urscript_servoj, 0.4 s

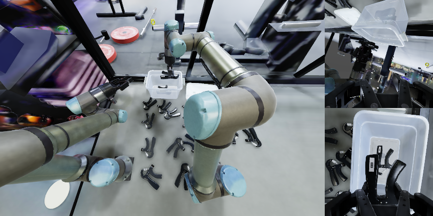R joints 104 -57 61 -93 -90 102, 668 -9 246, 0 0 -100, 100 4 0, 58. L joints 86 -85 138 -223 -125 -12, 506 254 349, 77 -62 -15, 56 77 -31, 53. Camera 78 5 763, 48 5 -88, 5 -100 -3
servoj([1.8104, -0.9991, 1.0563, -1.6262, -1.5787, 1.7770]) # right
rq_move(85) # right
servoj([1.5008, -1.4801, 2.4007, -3.8908, -2.1789, -0.2012]) # left
rq_move(102) # left

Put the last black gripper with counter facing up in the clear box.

servoj([1.8627, -0.8731, 1.1011, -1.7952, -1.5774, 1.8842]) # right
rq_move(202) # right
servoj([1.5034, -1.4720, 2.4116, -3.9332, -2.1665, -0.2237]) # left
rq_move(103) # left
